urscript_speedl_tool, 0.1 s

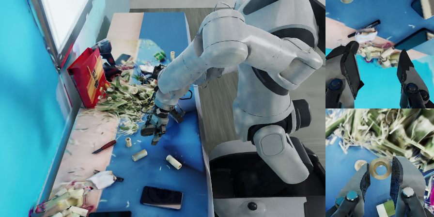R -37 824 1014, -77 63 14, 18 -1 98, 23. L -52 775 685, -34 91 -24, 57 0 -82, 41. Camera 942, -1 67 74, 100 1 0

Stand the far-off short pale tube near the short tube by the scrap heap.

speedl(in_tool([-0.068, -0.128, 0.005, -0.01, -0.05, 0.00]), a=5) # right
rq_move(228) # right
speedl(in_tool([0.000, 0.000, 0.000, 0.00, 0.00, 0.00]), a=5) # left
rq_move(167) # left
